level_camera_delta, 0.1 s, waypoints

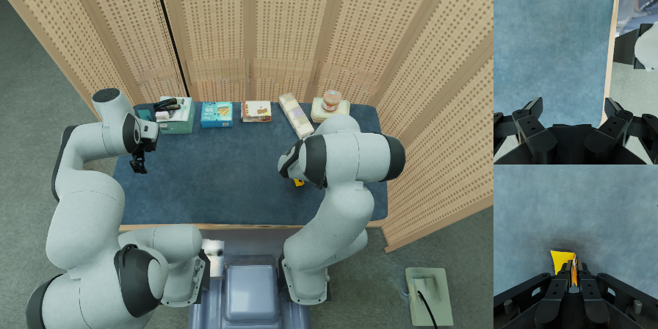R 258 1102 560, 0 100 1, 99 0 10, 7. L -371 824 492, -1 100 -2, 3 -2 -100, 85. Camera 1138, 0 87 50, 100 0 0

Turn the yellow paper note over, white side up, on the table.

R500445499500501500493 L501500500
